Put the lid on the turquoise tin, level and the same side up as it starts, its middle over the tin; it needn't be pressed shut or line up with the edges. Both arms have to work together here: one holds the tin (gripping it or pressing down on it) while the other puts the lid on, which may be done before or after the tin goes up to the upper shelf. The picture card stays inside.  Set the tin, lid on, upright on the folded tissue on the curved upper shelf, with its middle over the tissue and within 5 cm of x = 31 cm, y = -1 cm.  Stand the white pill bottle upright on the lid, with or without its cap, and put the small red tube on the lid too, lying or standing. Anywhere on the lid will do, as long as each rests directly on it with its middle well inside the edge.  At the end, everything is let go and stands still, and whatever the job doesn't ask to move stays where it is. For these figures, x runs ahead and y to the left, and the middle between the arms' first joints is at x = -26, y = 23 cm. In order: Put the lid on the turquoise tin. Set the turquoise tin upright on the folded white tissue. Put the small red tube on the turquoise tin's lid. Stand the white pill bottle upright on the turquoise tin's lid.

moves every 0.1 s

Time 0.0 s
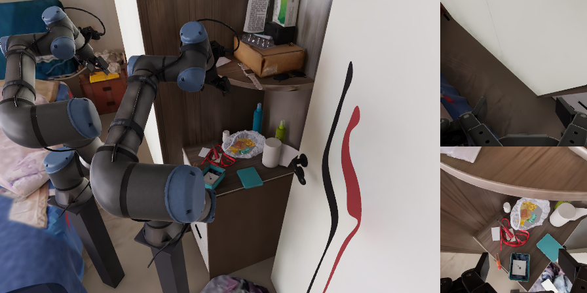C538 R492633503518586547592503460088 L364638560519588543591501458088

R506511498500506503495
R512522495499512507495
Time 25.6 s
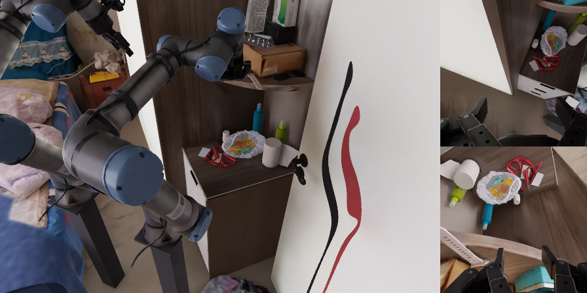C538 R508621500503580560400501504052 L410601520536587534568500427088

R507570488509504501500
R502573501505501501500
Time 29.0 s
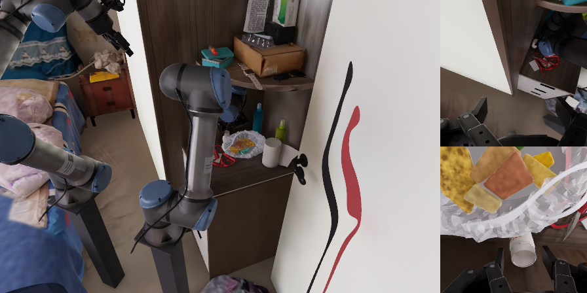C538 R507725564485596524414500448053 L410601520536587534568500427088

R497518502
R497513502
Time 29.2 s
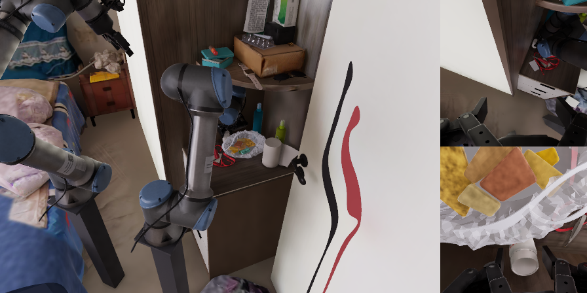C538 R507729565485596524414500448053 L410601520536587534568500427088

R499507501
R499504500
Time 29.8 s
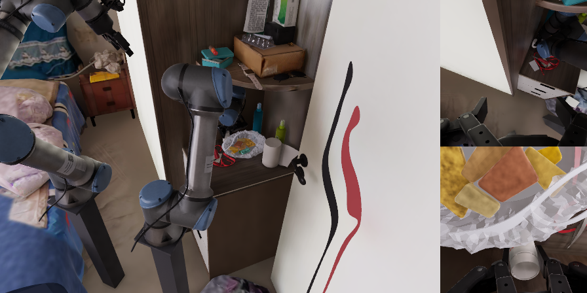C538 R507731565485596524414500448038 L410601520536587534568500427088

R499501499500500500464
R500501499500500500464
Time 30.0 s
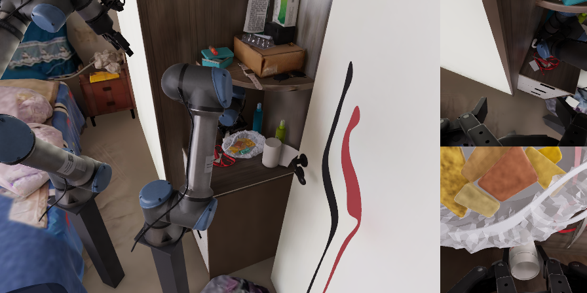C538 R506731565486596524414500448037 L410601520536587534568500427088

hold
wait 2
R500490499
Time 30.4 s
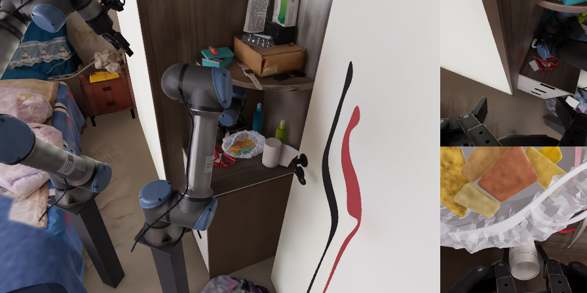C538 R506731565485596524414500448037 L410601520536587534568500427088

R500480499
R500461499
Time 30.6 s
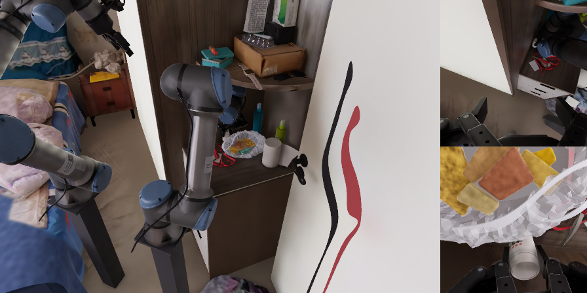C538 R506727565485596523414499448037 L410601520536587534568500427088

R501449500
R500457483507507501490
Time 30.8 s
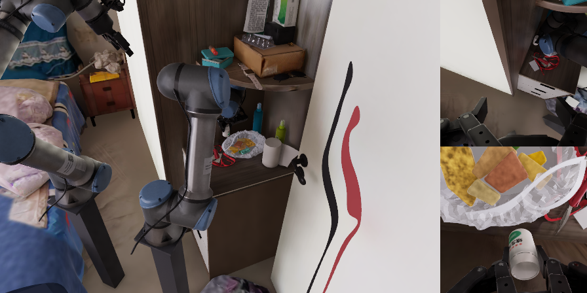C538 R506718564485596524414500449037 L410601520536587534568500427088

R498473466513514502490
R495497448518521504490
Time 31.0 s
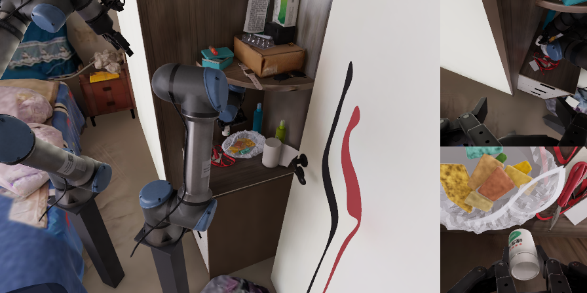C538 R506715557487593534409503458037 L410601520536587534568500427088

R493506447520523505490
R492511443521524506490
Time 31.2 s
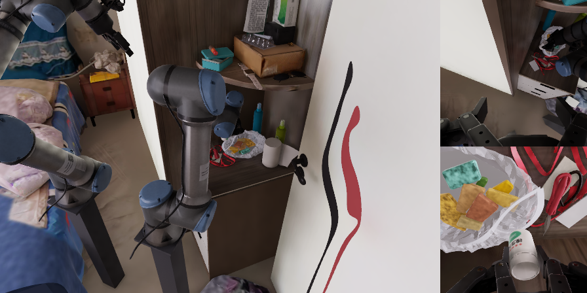C538 R504716547490587548404504472037 L410601520536587534568500427088

R492507442521524506490
R491489443519522505490
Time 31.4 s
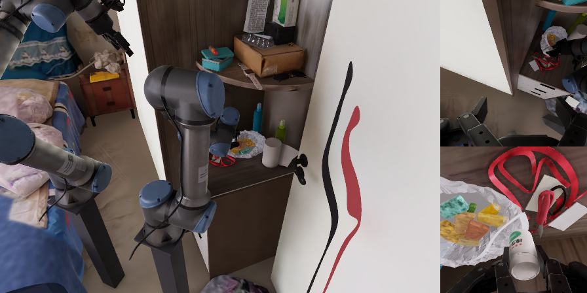C538 R502717536495580560401503488037 L410601520536587534568500427088

R489474444517521504490
R490452457511515503490
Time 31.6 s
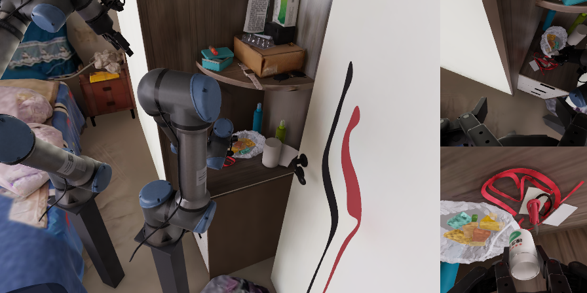C538 R500712526501574567400501501037 L410601520536587534568500427088

R490442468506509502490
R491432482501503501490
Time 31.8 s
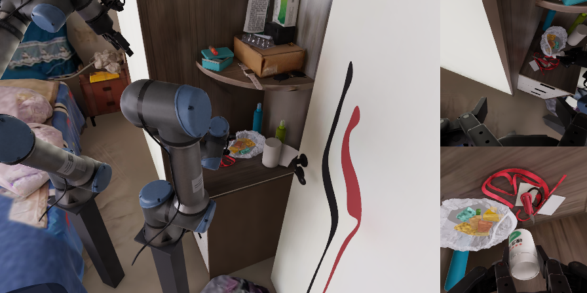C538 R499701521504572569400500505037 L410601520536587534568500427088

R491431486
R492429490498500500490
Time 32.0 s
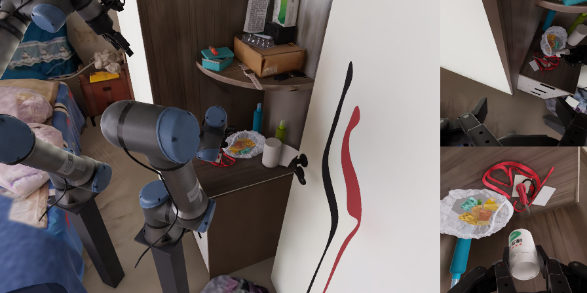C538 R497689519504573569400500506037 L410601520536587534568500427088

R492429489
R492429489498500500490
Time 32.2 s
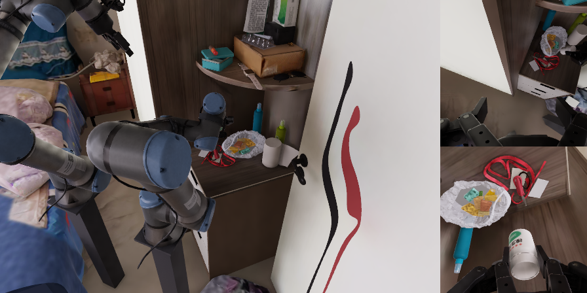C538 R496679517504574568400500506037 L410601520536587534568500427088

R492429489
R492429489498500500490
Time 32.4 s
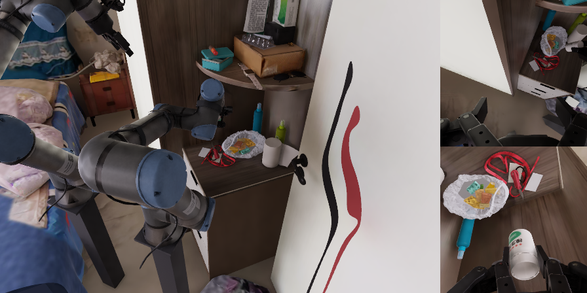C538 R494663515504574567400500506037 L410601520536587534568500427088

R491430489
R492430489498500500490
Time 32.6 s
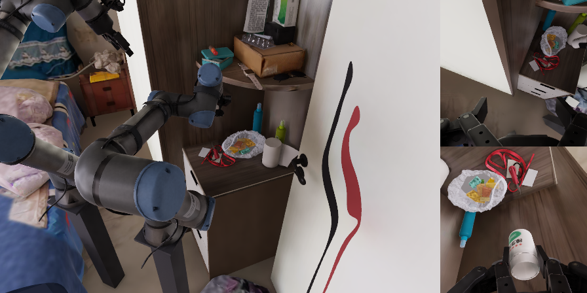C538 R492651513503575566400500506037 L410601520536587534568500427088

R492430489498500500490
R492429489
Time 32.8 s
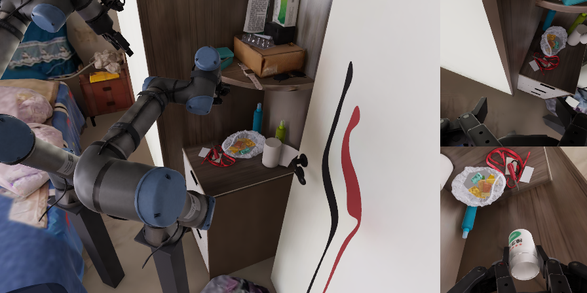C538 R491638511503576564400500506037 L410601520536587534568500427088

R491429489498500500490
R494430494497499499490
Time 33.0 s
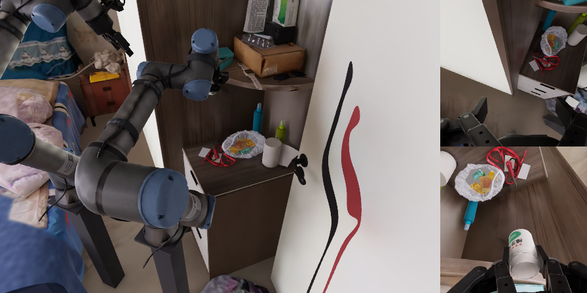C538 R490629509503577564400500506037 L410601520536587534568500427088

R496430499495497499490
R504436515492493498490
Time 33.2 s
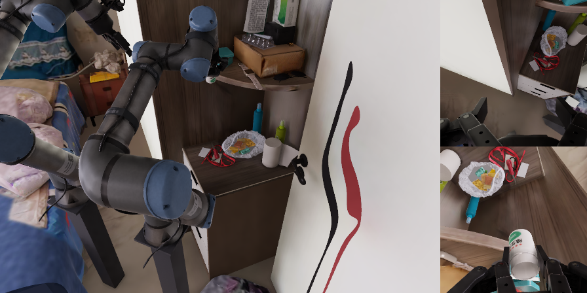C538 R489613509503580561400501503037 L410601520536587534568500427088

R509440527489489499490
R518454544486485498490
